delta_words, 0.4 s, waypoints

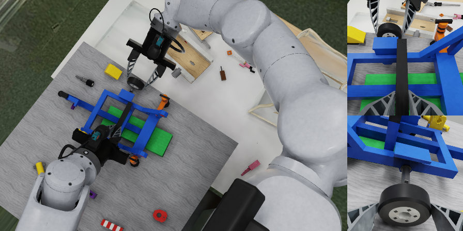R -100 1078 351, -49 48 -72, -87 -26 42, 47. L -144 1023 206, 31 70 64, 90 0 -43, 12. Camera 1240, 0 97 23, 100 0 0

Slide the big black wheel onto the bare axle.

R left 2 near 4 tipright 1 close 45 L up 1 tipaway 0 close 12
